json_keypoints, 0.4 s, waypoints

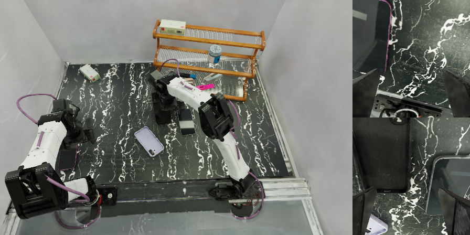R 368 -24 46, 24 -4 -97, 11 -99 7, 90. L 204 358 78, 25 14 -96, 33 -94 -5, 90. Camera -174 -20 898, 52 -3 -86, -4 -100 1
{"right": {"points": [339.7, -19.8, 162.8, 362.0, 30.3, 42.7, 374.6, -78.9, 50.0]}, "left": {"points": [172.9, 340.9, 193.0, 222.0, 305.8, 75.4, 185.0, 409.7, 80.8]}}

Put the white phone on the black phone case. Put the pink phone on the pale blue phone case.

{"right": {"points": [321.8, -71.5, 190.2, 353.5, -13.8, 75.5, 365.8, -124.4, 77.3]}, "left": {"points": [172.5, 394.8, 195.8, 219.6, 346.2, 82.1, 201.8, 456.2, 82.4]}}
